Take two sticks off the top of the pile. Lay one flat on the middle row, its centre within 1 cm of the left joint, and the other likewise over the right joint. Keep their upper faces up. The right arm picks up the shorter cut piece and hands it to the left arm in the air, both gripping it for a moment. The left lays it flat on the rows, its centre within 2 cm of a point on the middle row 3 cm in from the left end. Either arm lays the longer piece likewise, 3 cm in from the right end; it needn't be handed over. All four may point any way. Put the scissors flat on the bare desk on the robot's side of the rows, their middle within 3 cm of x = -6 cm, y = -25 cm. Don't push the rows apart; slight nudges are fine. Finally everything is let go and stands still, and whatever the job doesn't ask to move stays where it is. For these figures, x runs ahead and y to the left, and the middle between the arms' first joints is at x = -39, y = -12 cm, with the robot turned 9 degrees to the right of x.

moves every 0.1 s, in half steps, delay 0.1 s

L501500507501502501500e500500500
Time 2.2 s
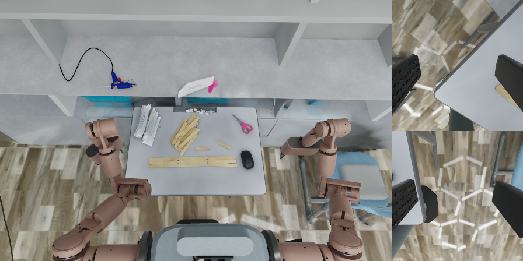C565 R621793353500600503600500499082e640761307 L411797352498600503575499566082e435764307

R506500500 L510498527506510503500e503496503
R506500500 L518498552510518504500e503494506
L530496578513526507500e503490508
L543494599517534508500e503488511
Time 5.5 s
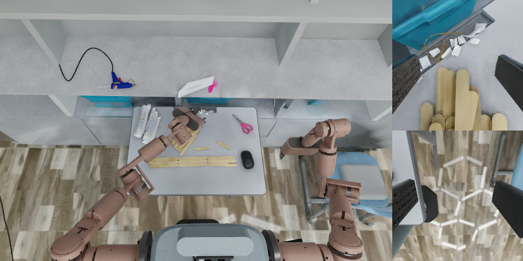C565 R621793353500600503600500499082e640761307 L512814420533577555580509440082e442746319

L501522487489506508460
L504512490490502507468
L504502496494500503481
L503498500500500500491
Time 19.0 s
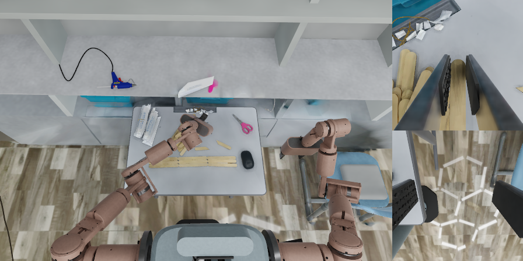C565 R621793353500600504600500499082e640761307 L521811406530583547583501445015e446746318

hold
L510502484500506500500e497506497
L537506446499524501500e492524489
L564510397499544501500e486542480
L576512356499556499500e477556472
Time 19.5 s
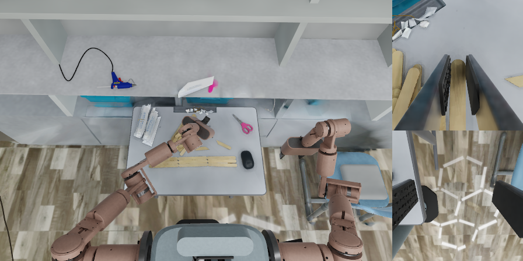C565 R621793353500600504600500499082e640761307 L526812398535584542576501435015e445749317

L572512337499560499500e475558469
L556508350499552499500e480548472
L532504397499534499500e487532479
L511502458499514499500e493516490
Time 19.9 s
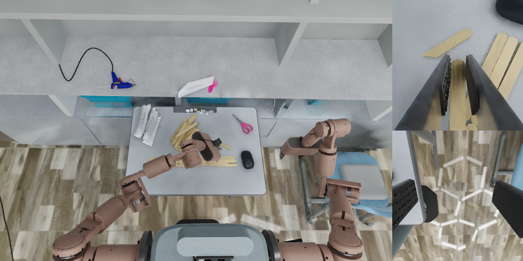C565 R621793353500600504600500499082e640761307 L540813366550583524544500410015e441759311

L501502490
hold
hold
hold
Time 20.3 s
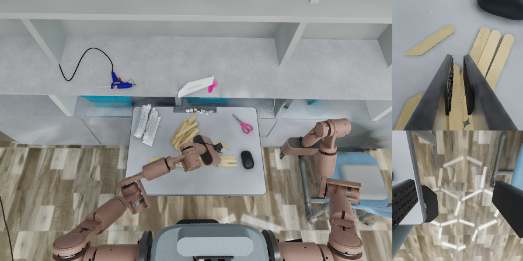C565 R621793353500600504600500499082e640761307 L540814365550583523542500409010e440760310

L500500500500500500514
L500500500500500500526
L500500500500500500518
L500500500500500500505
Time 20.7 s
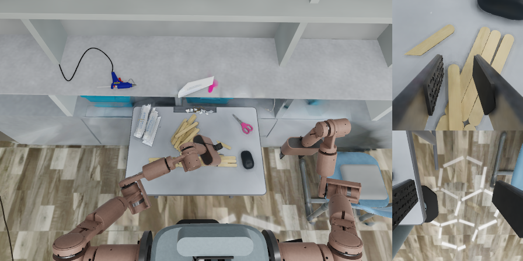C565 R621793353500600504600500499082e640761307 L540814365550583523542500409035e440760310

hold
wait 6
L484506496497498506500e503504497
L449520483492496520500e511506492
L422528470486494528500e516508487
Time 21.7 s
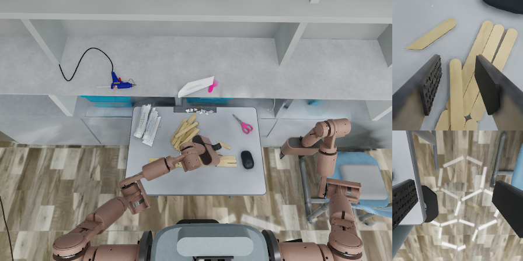C565 R621793353500600504600500499082e640761307 L536816364546586522544500410035e441761310

L436520470487494524500e513506490
L473508484494498511500e507502496
L496500496
hold
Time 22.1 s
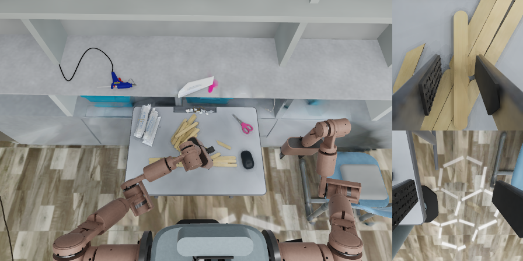C565 R621793353500600504600500499082e640761307 L526819360534593518546500411035e442762309

hold
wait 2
L499500499500500500489
L497500497500500500489
L497502497500500500494
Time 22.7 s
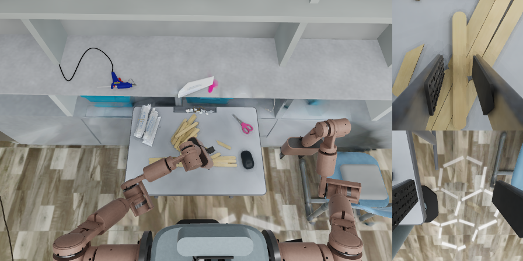C565 R621793353500600504600500499082e640761307 L526819360534592518546500411026e442762308

L497502497
L497502497
L494502497
L494502497
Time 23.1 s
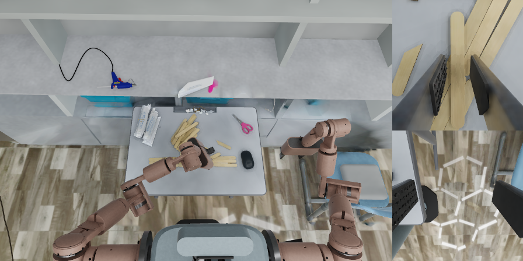C565 R621793353500600504600500499082e640761307 L526819359534592517546500411024e442762308

L494502497
L496502496
L494502497
L496500499
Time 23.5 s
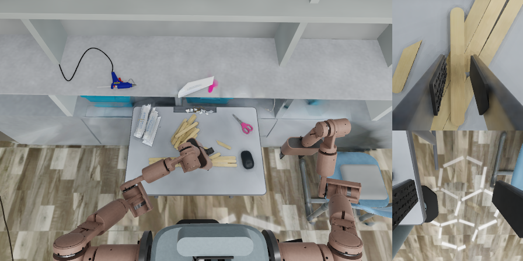C565 R621793353500600504600500499082e640761307 L525819359534592517546500411024e441763308

L496502496
L496502496
L494502497
L496500499
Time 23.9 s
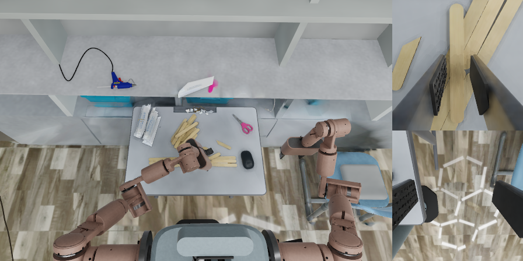C565 R621793353500600504600500499082e640761307 L524819358534592517546500411024e440764307

L497502497
L496502496
L494502497
L494502497
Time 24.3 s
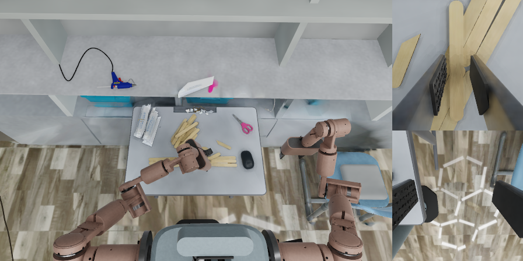C565 R621793353500600504600500499082e640761307 L524819358534592517546500411024e440764307

L496502496
L497502497
L497502500
L497504500
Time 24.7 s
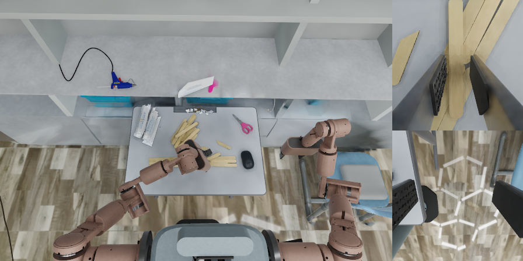C565 R621793353500600504600500499082e640761307 L523820357534592517546500411024e439765307

L499506499
L500506500
L500504500
L500504500
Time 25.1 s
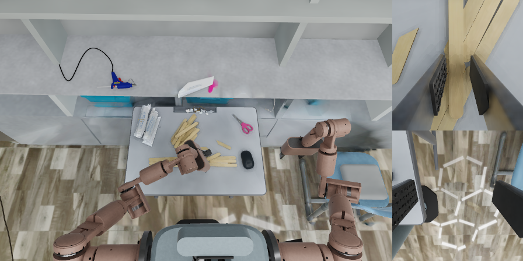C565 R621793353500600504600500499082e640761307 L523820357534592517546500411024e439765306

L500506500
L500506500
L500506500
L500506500
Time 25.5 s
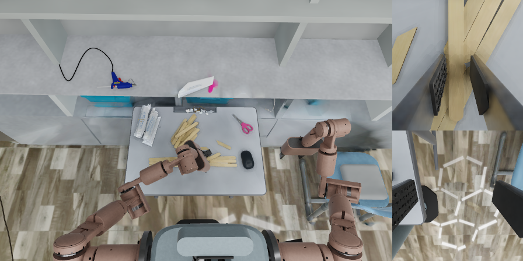C565 R621793353500600504600500499082e640761307 L523821357534592517546500411024e439765306

L499506499
L499504499
L500506500
L500506500e503508492
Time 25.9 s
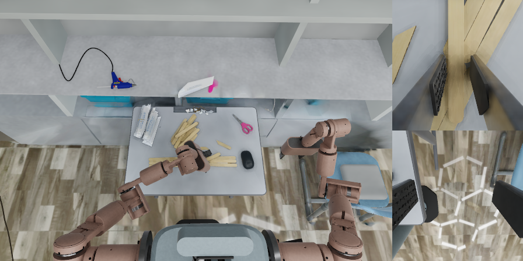C565 R621793353500600504600500499082e640761307 L523822357534592518546500411024e439766306

L500500500
L500500500
hold
hold
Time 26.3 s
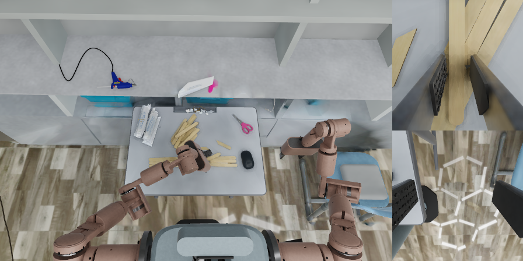C565 R621793353500600504600500499082e640761307 L523822358535592518546500411024e440766305

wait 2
L499502499500500500487
L499502499500500500487
L499502501500500500493
hold
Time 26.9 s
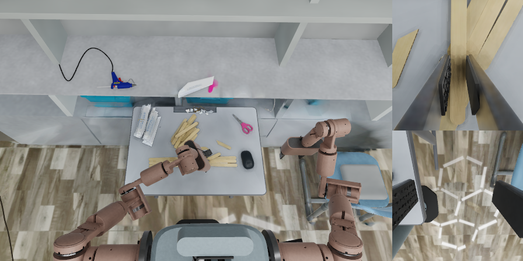C565 R621793353500600504600500499082e640761307 L523822358535592518546501411015e439766305

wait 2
L499486499500500500506
L499472499
L499480499
L500492500
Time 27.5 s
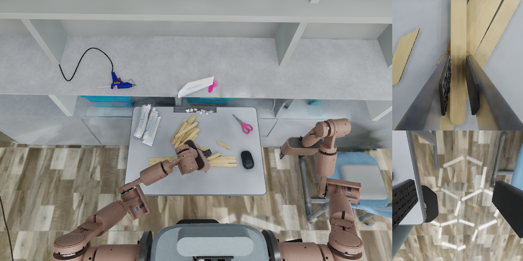C565 R621793353500600504600500499082e640761307 L523819357534592518545501411015e439766306

hold
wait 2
L506508494
L510514490
L506510492499500501500
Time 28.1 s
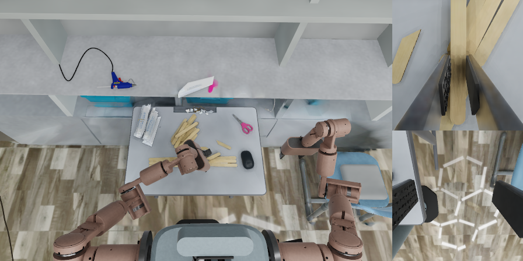C565 R621793353500600504600500499082e640761307 L523820357534592518546500411015e440766306

L501506496499500501514
L501502499500500500513
L500500500500500500505
hold
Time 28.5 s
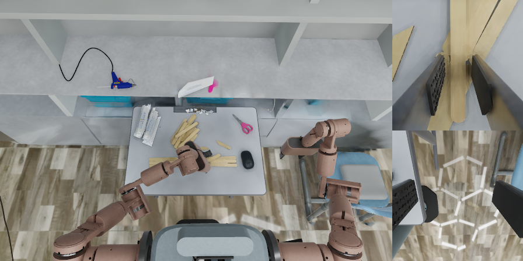C565 R621793353500600504600500499082e640761307 L523821356534593517546500411028e440766305

hold
hold
L500460500500500500522
L500420500501500501522
L504440501503500500508
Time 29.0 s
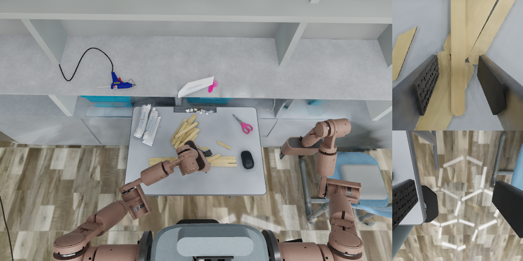C565 R621793353500600504600500499082e640761307 L523814356533593518546501411049e441765306

L503480503
hold
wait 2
L497504511e497494506
L489512545500498500500e492484517
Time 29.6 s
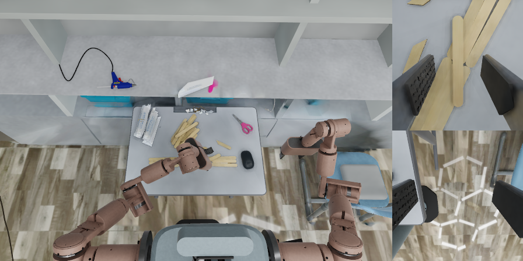C565 R621793353500600504600500499082e640761307 L524811356534592518546501411049e441762309

L476520589504494499500e483472528
L458526625507488499500e475462537
L439524649510484499500e469452542
L427514656511482497500e469448542
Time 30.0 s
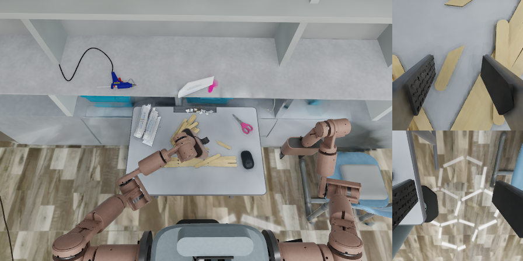C565 R621793353500600504600500499082e640761307 L518816375533591523550503414049e438757314

L420504646511482497500e472450537
L427498619511484497500e477458528
L449494576507490499500e484472518
L477496531e494486508
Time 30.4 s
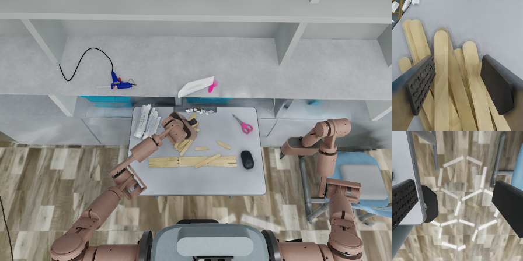C565 R621793353500600504600500499082e640761307 L504818401532589533559508420049e433749320

L496498507
hold
hold
hold
L500500500500500500475
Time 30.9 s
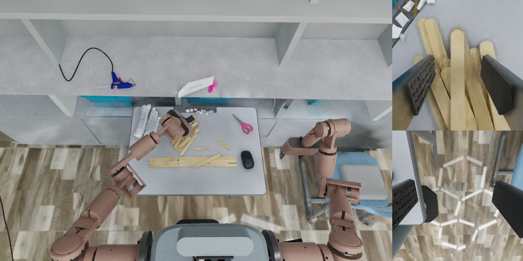C565 R621793353500600504600500499082e640761307 L502817404532589534560509421049e432747321

L499502501500500500475
L499504501500500500489
L499506501
L500506500
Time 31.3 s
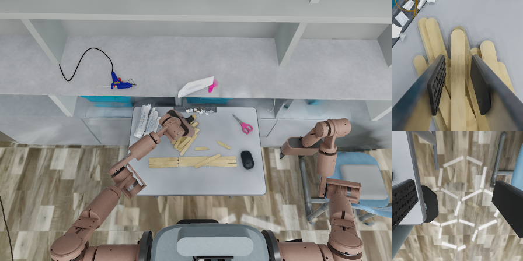C565 R621793353500600504600500499082e640761307 L502818404532589534560509421026e432747321

L501506501
L501506501
L499504501500498500500
L500504500
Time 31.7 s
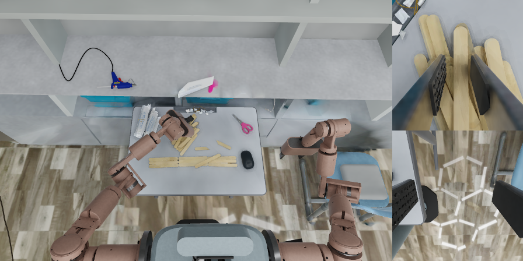C565 R621793353500600504600500499082e640761307 L501819405531589534561509421025e432747321

hold
L500504500e493496504
L500504500e493496504
L499506501
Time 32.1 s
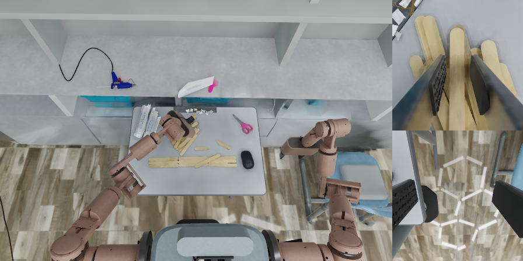C565 R621793353500600504600500499082e640761307 L503819404532588534561508421025e432747321

L499506501
hold
L500502500
L499504501
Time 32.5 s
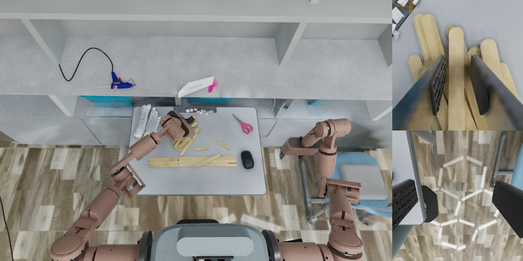C565 R621793353500600504600500499082e640761307 L502820404532588534561508421025e432747321

L500506500
L500506500
hold
L500500500
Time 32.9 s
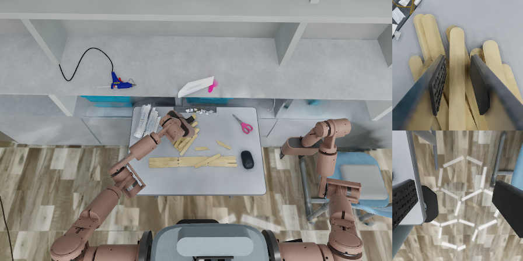C565 R621793353500600504600500499082e640761307 L502820405532588535561508422025e432747321

hold
hold
hold
hold
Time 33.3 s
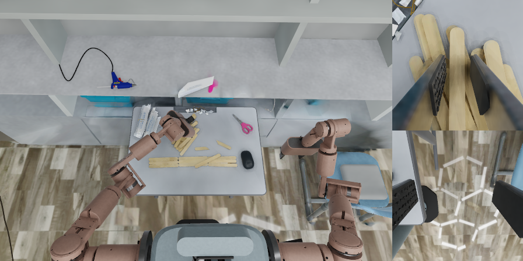C565 R621793353500600504600500499082e640761307 L502820405532588535561508422025e432747321

hold
L500502500500500500486
L500502500500500500486
L500500500500500500494
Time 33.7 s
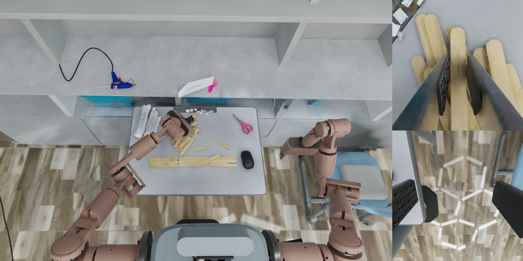C565 R621793353500600504600500499082e640761307 L502820405532588535561509421015e432747321

hold
hold
hold
L500460500500500500506
L500420500
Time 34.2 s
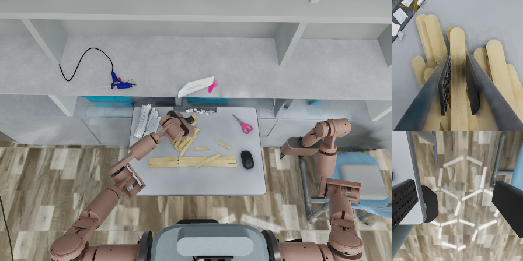C565 R621793353500600504600500499082e640761307 L502820405531589534561509421015e432746321

L501440504
L499480504
hold
hold
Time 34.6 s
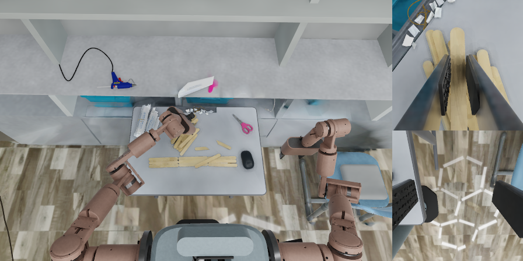C565 R621793353500600504600500499082e640761307 L503811405532588535561509421015e431744323

hold
L499500496e496504499
L497502486e484514496
L493506470499502499500e470526490
L489508452e459538484
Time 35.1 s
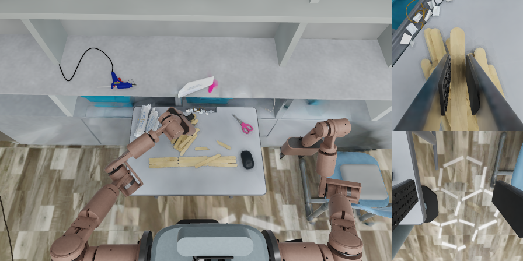C565 R621793353500600504600500499082e640761307 L503811402533588534561508421015e428747322

L483512435499504499500e448546479
L482516419497506497500e441550472
L477516407496506499500e436550468
L476516397496506499500e436546465
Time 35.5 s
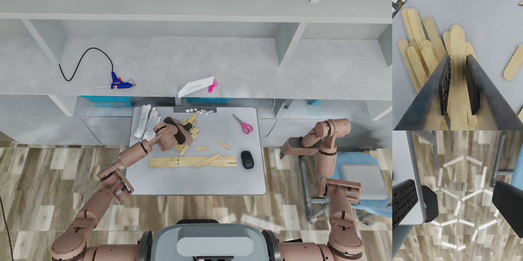C565 R621793353500600504600500499082e640761307 L500812388535588532559506419015e419754318

L476514394494508497500e438542463
L476510397494508497500e443538463
L479506408496506499500e453530468
L483506426496504499500e465522473
